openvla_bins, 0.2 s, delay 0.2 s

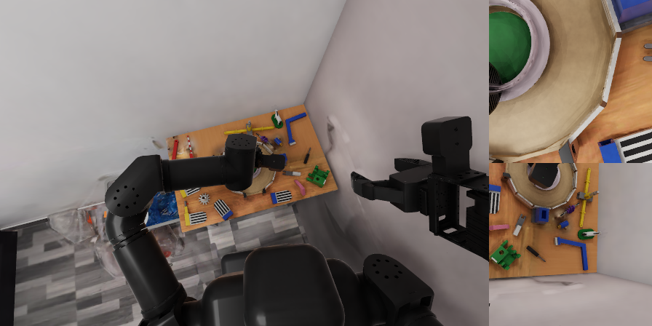R 275 13 501, -16 -25 96, 96 -27 9, 94. L 6 47 890, 2 33 94, -11 94 -33, 4. Camera 908, -1 -31 -95

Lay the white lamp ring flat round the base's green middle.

128 128 128 128 128 128 255 128 129 130 128 128 128 0
